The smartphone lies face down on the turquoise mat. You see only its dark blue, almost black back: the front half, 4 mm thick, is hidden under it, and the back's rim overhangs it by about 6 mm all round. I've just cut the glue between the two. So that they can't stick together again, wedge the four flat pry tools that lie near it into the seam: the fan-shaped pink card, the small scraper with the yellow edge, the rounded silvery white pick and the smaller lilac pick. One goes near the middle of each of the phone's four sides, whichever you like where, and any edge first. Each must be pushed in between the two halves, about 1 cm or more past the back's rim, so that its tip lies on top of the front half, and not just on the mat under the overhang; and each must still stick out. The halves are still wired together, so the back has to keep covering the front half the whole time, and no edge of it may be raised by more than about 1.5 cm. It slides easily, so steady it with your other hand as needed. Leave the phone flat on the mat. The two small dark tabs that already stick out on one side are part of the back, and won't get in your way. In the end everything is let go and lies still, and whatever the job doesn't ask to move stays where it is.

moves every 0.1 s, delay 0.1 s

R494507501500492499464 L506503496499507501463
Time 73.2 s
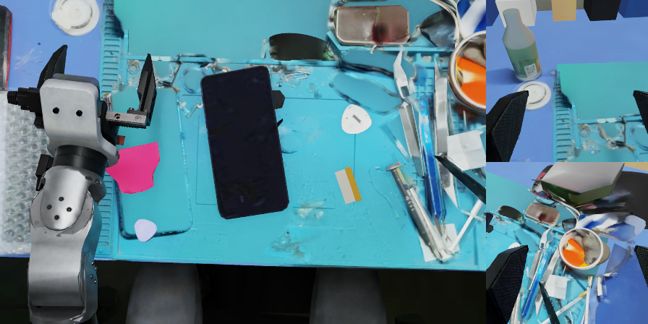C586 R568634276467560573592505538083e572631213 L463657293511534594599501488082e457647204

R489515503500484497464 L512506491497515502463
R485520503500478496479 L516509488496520503477
R483522503499476496500 L517509487496520502495
R482522502499476496500e506493496 L517509487496520502500
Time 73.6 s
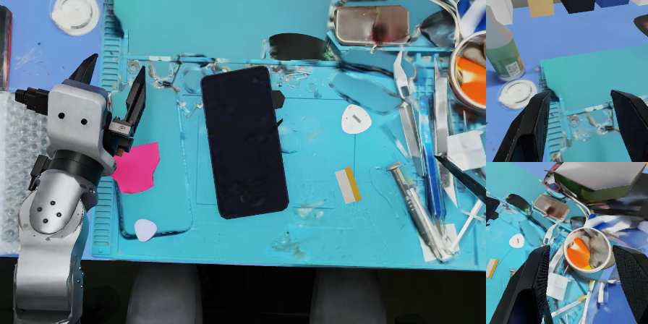C586 R565639277457561566585503553048e571631213 L467659290526537589595503470046e452646204

R482522502500476496500e508490498 L516509487496520502500
R480520502501475497500 L516510487496520503500
R480519503501476498500 L516510487496520503500
R481519502500476497500 L515509487496520503500
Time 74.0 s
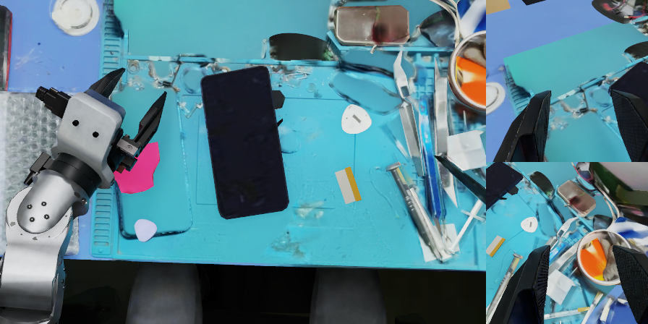C586 R559647278443564551566500575048e573629214 L473662285547542578585505447046e446643204

R482520501500476496500e507490513 L515508488496520503500
R483521501500476495500e507488515 L515508488496520502500
R481520500500476497500 L515509488496520502500
R479520500500477498500 L514509488496520503500
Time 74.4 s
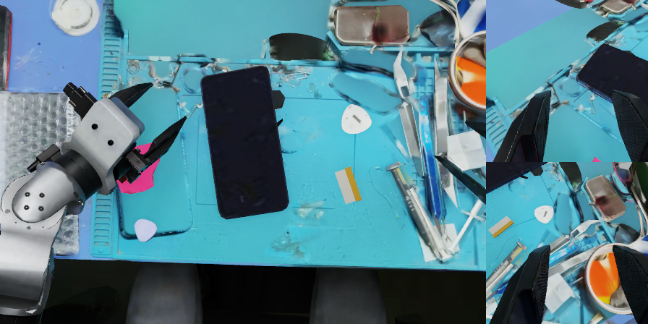C586 R552655278434568532542498591048e574627219 L479665280563547561568504426046e441641207

R481520499500477497500 L514509488496520503500
R482521498500477496500e496496523 L514509488496520503500
R482521498500476496500e495494524 L513510488496519504500
R481520496499476496500 L513510488496519504500
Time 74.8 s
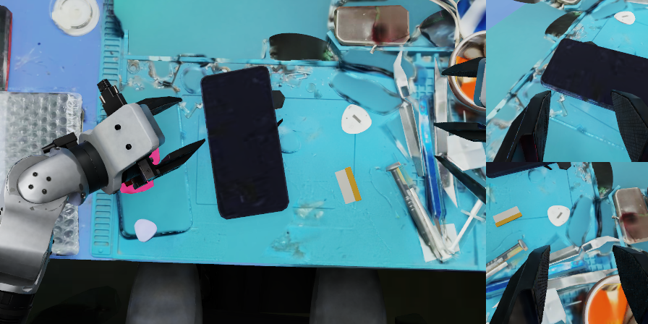C586 R546662279431571512514497599048e572627228 L485668275576552540546502411046e438640212

R480519497499477497500 L513510489496520504500
R481520496499477496500 L512510489496520504500
R483519496500477496500 L511511489496519504500
R490512497500485497500e492494517 L506508493497512503500
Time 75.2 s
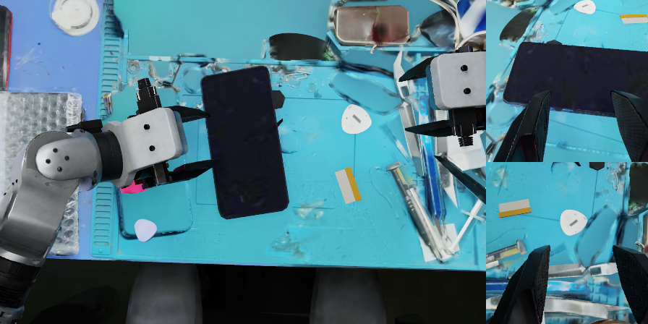C586 R537669278433574490482498598048e568627238 L492671270581556515518499402046e437640219

R491510497500487497500e493492516 L500504498499505502500
R488508498500487499500 L497501502
R485508499501486500500 L497499505
R491505500501491499500 L496499505
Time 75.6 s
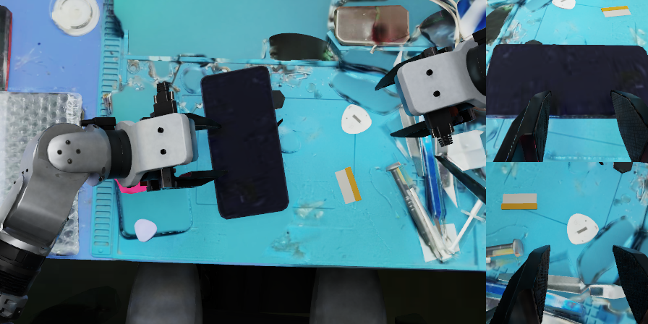C586 R533673277438575479467499594048e564626244 L493672268581557509513497401046e437639222

R495505500501492498500 L496499505
R494503501501492499500 L496499505
R493502501501492499500e492492513 L498499504
R495502501501493499500e493492511 L499500502
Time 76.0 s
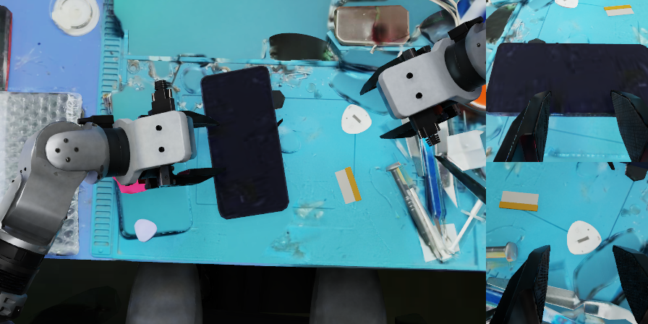C586 R532675277442577473459500591048e560626247 L492672269581558510514498401046e437639222

R493501500500494500500
R492502500500495501500
R492501502501494501500
R495499503501496501500
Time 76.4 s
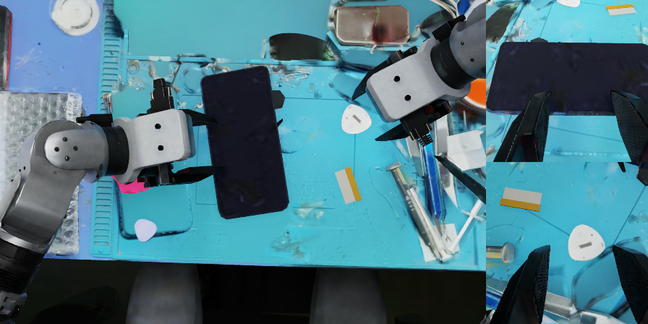C586 R530677276445577469452502588048e558624250 L492672269581558510514498401046e437639222

R499499503
R500498502
R498497503
R498496503
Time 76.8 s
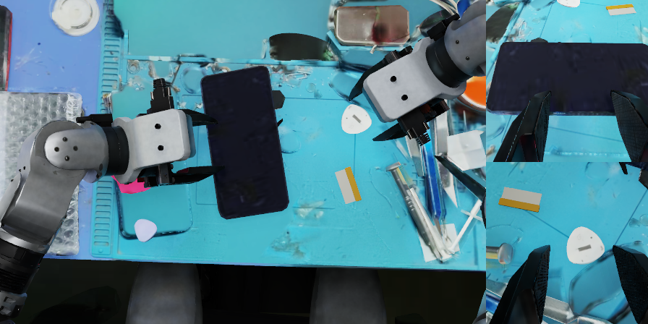C586 R530677276445577467450501587048e556624251 L492672269581558510514498401046e437639222

R498497503
R498497503
R499498502
hold
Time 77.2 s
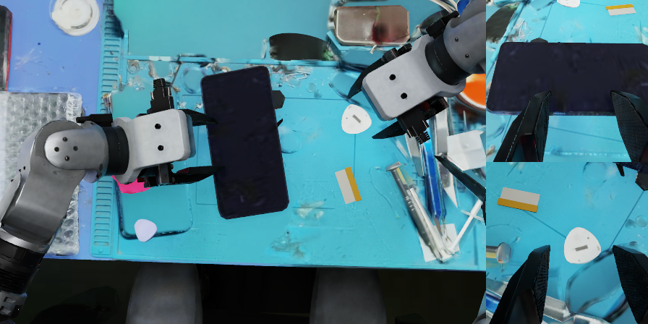C586 R530677277445577468450501587048e556624252 L492672269581558510514498401046e437639222

hold
hold
R499504500502497498500
R499508501503495496500
R500511501503494494500
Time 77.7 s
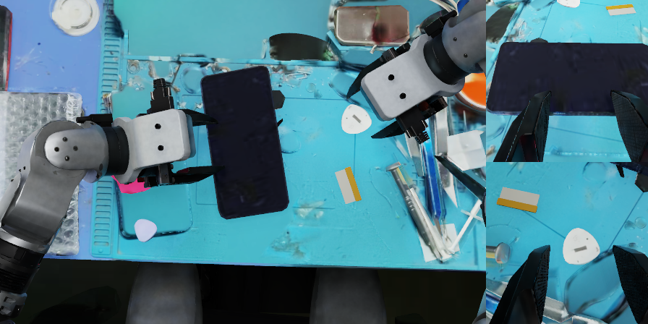C586 R529677277447578468448500586048e555624252 L492672269581558510514498401046e437639222

R502510500503496495500
R504509498501498496500
R503508498
R503508497
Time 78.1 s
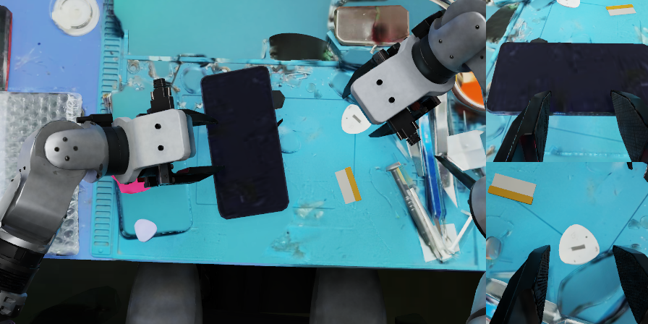C586 R529680277451581468445500583048e553624253 L492672269581558510514498401046e437639222

R504508498
R504506498
R503505499
R502504498
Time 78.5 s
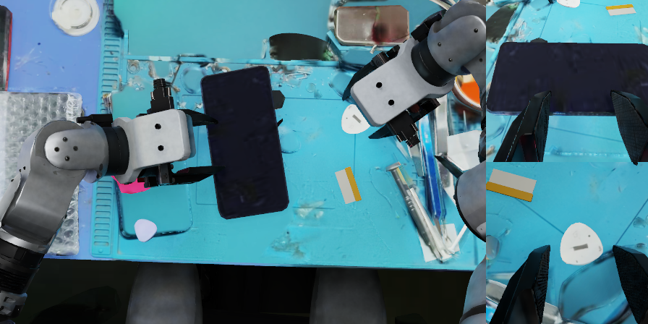C586 R529681277451581468444499583048e550624255 L492672269581558510514498401046e437639222

R502504498
R502504499
R502504499
R502504498
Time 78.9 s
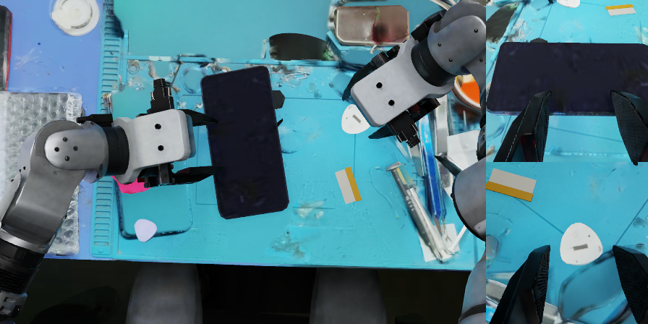C586 R529681277451581468444499583048e549623255 L492672269581558510514498401045e437639222

R502504498
R502504498
R502504498
R502504498
R502504498
R502504498
R502504498
R502504498
R503504499
R503504499
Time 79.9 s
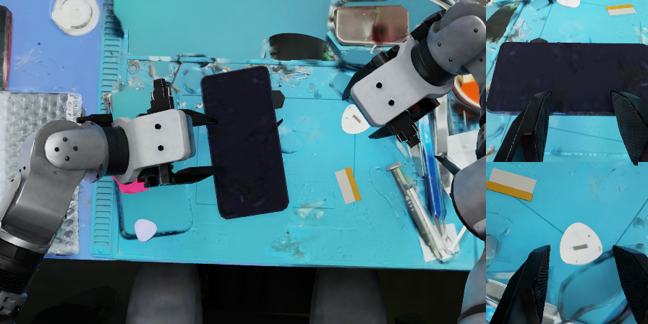C586 R529681277451581468444499583048e549623255 L492672269581558510514498401045e437639222

R503504499
R503504499499501499481
R503504499499501499481
R502504500499501499489
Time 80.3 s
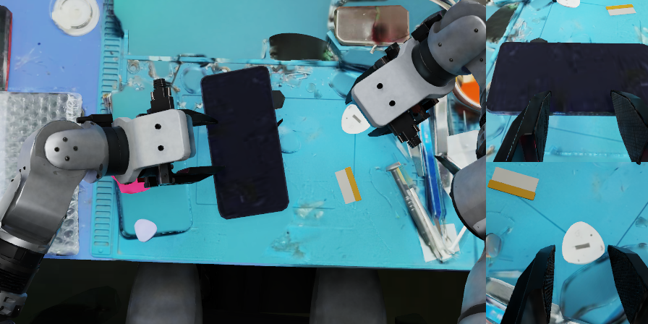C586 R530681277452582468444500583036e549623255 L492672269581558510514498401045e437639222

R501504499
R501504499
R501504499
R501503499499501500489
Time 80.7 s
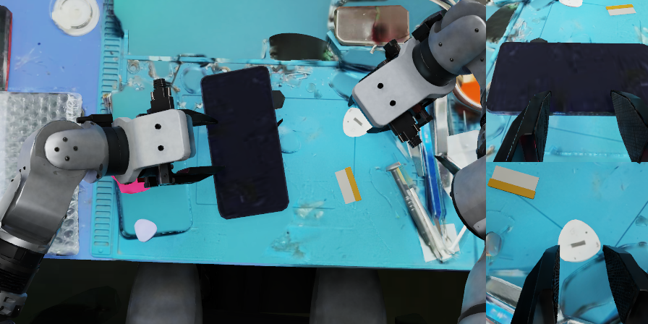C586 R530681277452582468444500583032e549623255 L492672269581558510514498401045e437639222

R501503499
R501504499
R501504499
R501504499
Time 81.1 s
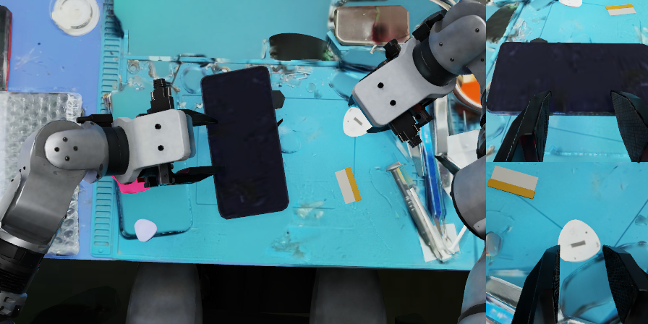C586 R530681277452582468444500583032e549623255 L492672269581558510514498401045e437639222

R501504499
R501504499
R501504499
R501503499
R501503499
R501504499
R501504499
R501503499
R501503498
R501503498
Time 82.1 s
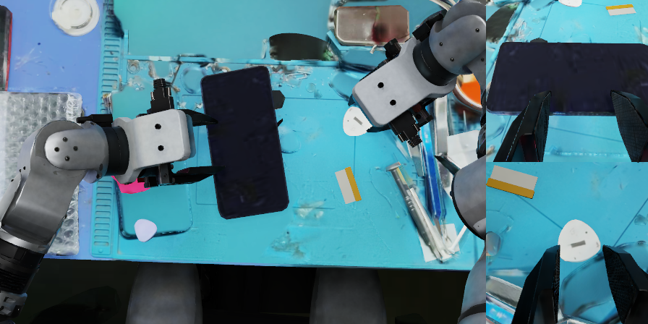C586 R530681277452582468444500583032e549623255 L492672269581558510514498401045e437639222

R501504498
R501504498
R501504498
R499497498498500500490
R498496497499501499490
R496489496
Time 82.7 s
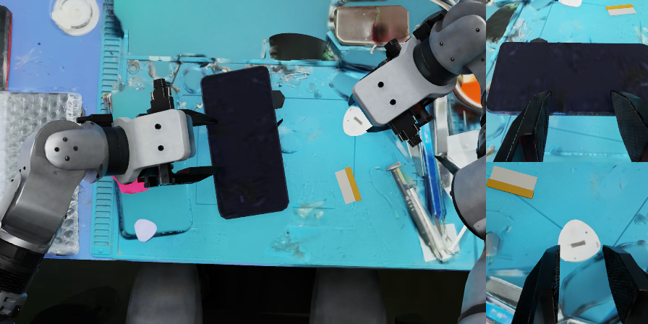C586 R530681277452581468445501584032e547621257 L492672269581558510514498401045e437639222

R489487495502506495490e549501473
R481485495506514491490e560500466
R481492475501517488490e582513451
R480498472503516486490e599539437
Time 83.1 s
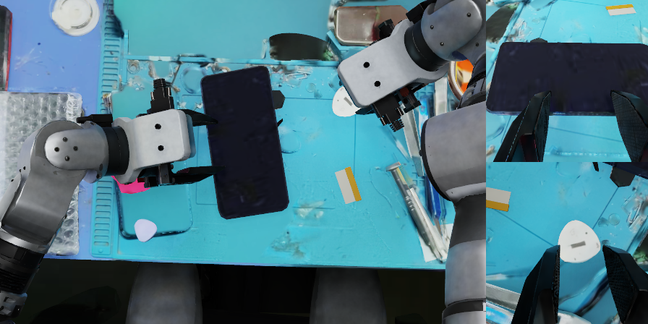C586 R527677280452583473454502589032e542612262 L492672269581558510514498401045e437639222

R475493487511511486490e587549435
R477489495518513485490e574556436 L500503500
R480489493520516484490e565560438 L500505501
R484488489520518484490e560560439 L500507501
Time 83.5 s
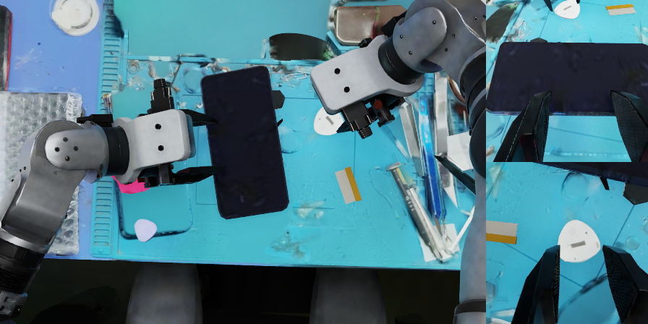C586 R521679278455584468459513590032e549608262 L492673269581558510514498401045e437640222

R487488483520518485490e555559442 L500506501
R488488480520518485490e554559442 L501503501
R490489479522519485490e556560441 L501503502
R496489478525519487490e561562440 L501504502
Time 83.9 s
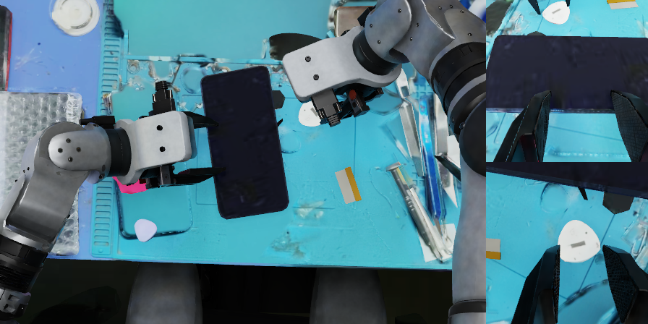C586 R518680279460586469465518592032e547609262 L492675269581558510514497401045e438640222

R494491477526520486490e559564440 L501505502
R493493476527522484490e556566441 L501505502
R492495475527524483490e554567441 L500505502
R495493474528521486490e560568439 L499504501
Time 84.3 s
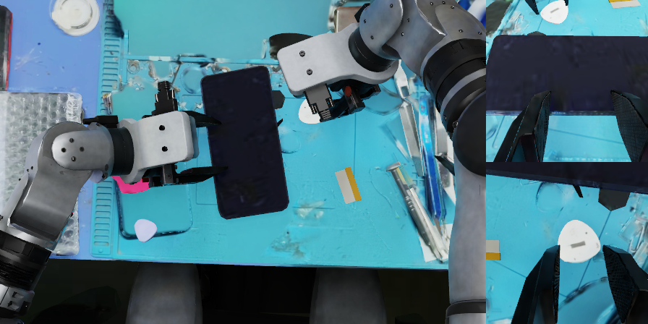C586 R516680281467589469471522593032e546608263 L493676270582557510513499401045e439640222

R500500500500500500490 L500500500500500500500
R500500500500500500490
R503499498
R501499499
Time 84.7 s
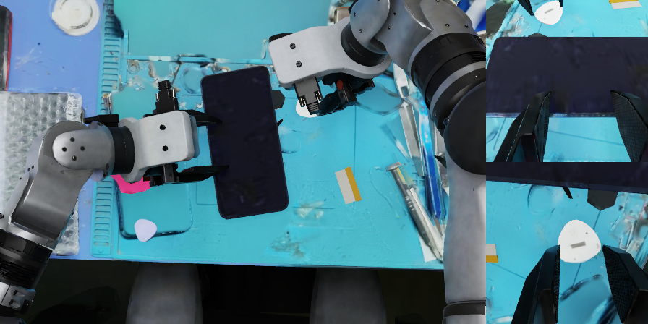C586 R517679282468590470473522594032e544607263 L493676270582557510513499401045e439641222

R501499498
R500499498
R499499498
R499499498
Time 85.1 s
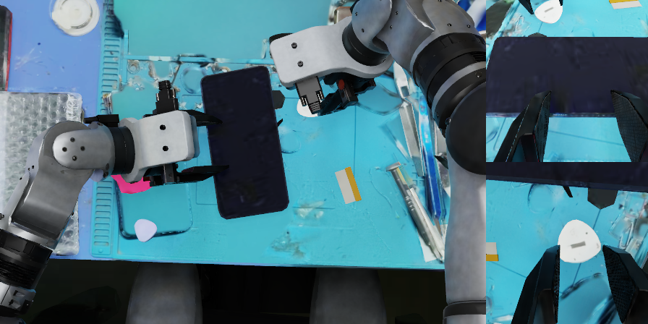C586 R517679282467590470473522594032e545607263 L493676270582557510513499401045e439641222

R496492499498496500490
R492485499496493500490
R489480500496492500490
R490478504496493500490
